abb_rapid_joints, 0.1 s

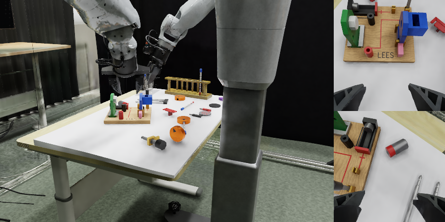R joints -7 -23 -32 -85 73 20 17, 450 -324 117, 36 31 -88, 62 -79 -3, 61. L joints 15 -55 18 -106 -84 37 17, 371 -36 144, 22 -44 -87, -89 -46 1, 49. Camera -139 736 389, 41 -85 -32, -90 -43 0
T_ROB_R: MoveAbsJ [-7.0,-23.1,-31.6,-85.0,73.1,19.7,17.3], vmax, fine, tool0;
T_ROB_R: g_MoveTo 61.0;
T_ROB_L: MoveAbsJ [15.0,-54.9,18.1,-105.8,-84.0,37.3,16.7], vmax, fine, tool0;
T_ROB_L: g_MoveTo 49.1;

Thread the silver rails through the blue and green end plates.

T_ROB_R: MoveAbsJ [-10.0,-18.8,-30.4,-86.1,80.6,27.8,8.6], vmax, fine, tool0;
T_ROB_R: g_MoveTo 61.6;
T_ROB_L: g_MoveTo 49.9;
